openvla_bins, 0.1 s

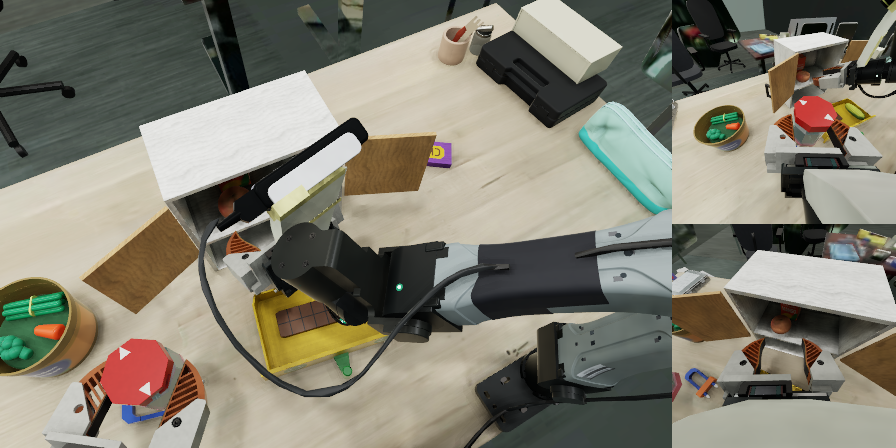R -95 1 573, -61 -37 71, 74 -59 33, 77. L -204 169 468, 11 -69 72, 99 11 -5, 63. Camera 659, 0 -46 -89

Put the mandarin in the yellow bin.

126 125 134 127 131 129 184 128 128 128 128 128 128 112
